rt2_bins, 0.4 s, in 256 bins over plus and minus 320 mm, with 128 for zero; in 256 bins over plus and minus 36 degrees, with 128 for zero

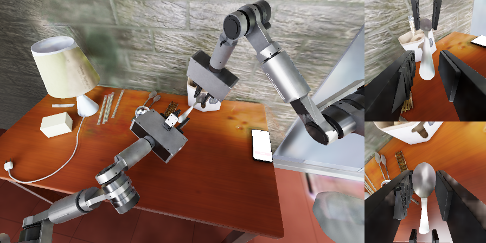R 664 -1 211, 33 19 -92, -49 -81 -34, 29. L 570 64 192, 86 -40 -32, -49 -80 -34, 31. Base. Head 6 48. Camera 174 4 621, 66 9 -74, 11 -99 -2

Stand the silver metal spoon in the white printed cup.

0 128 128 128 128 128 128 171 127 128 129 127 129 129 155 128 128 128 128 128
